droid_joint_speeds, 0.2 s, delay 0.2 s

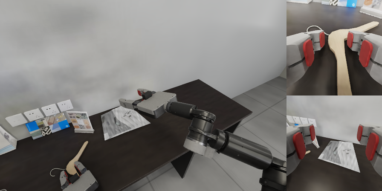R joints -53 97 -157 80 -8 -42 -140, 652 70 411, 69 62 -37, 67 -74 0, 106. L joints -94 -118 165 7 53 79 -164, 443 437 21, 63 65 -43, 71 -70 -2, 63. Torso joints 178. Base. Camera 73 0 875, 79 0 -62, 0 -100 0

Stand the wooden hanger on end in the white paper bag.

[0.01, 0.00, 0.00, 0.01, 0.01, 0.00, 0.00, 0.00, 0.00, 0.01, 0.02, 0.01, -0.02, 0.00, 0.04, 0.42, -0.008, 0.000, 0.000, 0.00]
